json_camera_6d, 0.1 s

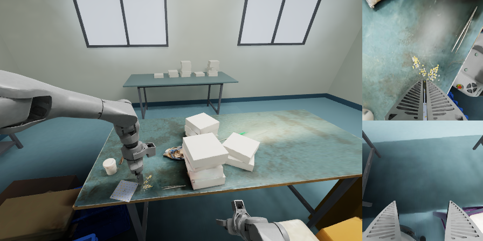R 253 532 769, -1 50 87, 100 -1 1, 119. L -201 304 724, 1 86 51, 52 43 -74, 4. Base. Camera 655, 0 -86 -50
{"right": {"position": [0.253, 0.532, 0.769], "rotation": [-0.011, -0.867, 0.497, 1.000, -0.007, 0.010], "gripper": 0.119}, "left": {"position": [-0.201, 0.304, 0.724], "rotation": [0.853, -0.271, 0.446, 0.522, 0.428, -0.738], "gripper": 0.004}, "base": [0.000, 0.000, 0.000]}

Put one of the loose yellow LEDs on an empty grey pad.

{"right": {"position": [0.253, 0.532, 0.769], "rotation": [-0.011, -0.867, 0.498, 1.000, -0.007, 0.010], "gripper": 0.119}, "left": {"position": [-0.200, 0.306, 0.726], "rotation": [0.844, -0.278, 0.458, 0.536, 0.427, -0.728], "gripper": 0.005}, "base": [0.000, 0.000, 0.000]}
